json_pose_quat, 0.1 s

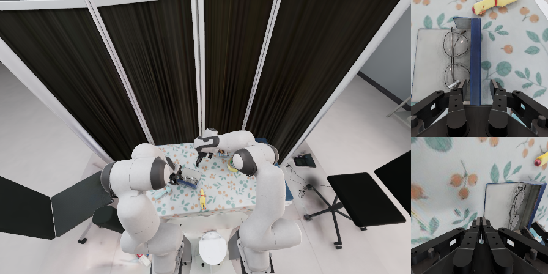R 518 76 50, -33 37 -87, -84 30 45, 1. L 389 209 44, -14 -35 -93, -93 38 0, 40. Camera -95 15 1133, 64 -1 -77, -3 -100 -2
{"right": {"position": [0.518, 0.076, 0.050], "rotation": [0.038, 0.536, -0.805, -0.253], "gripper": 0.001}, "left": {"position": [0.389, 0.209, 0.044], "rotation": [0.160, 0.548, -0.814, 0.106], "gripper": 0.040}}

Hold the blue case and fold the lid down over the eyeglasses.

{"right": {"position": [0.517, 0.076, 0.050], "rotation": [0.041, 0.540, -0.801, -0.254], "gripper": 0.000}, "left": {"position": [0.394, 0.210, 0.042], "rotation": [0.160, 0.548, -0.814, 0.109]}}
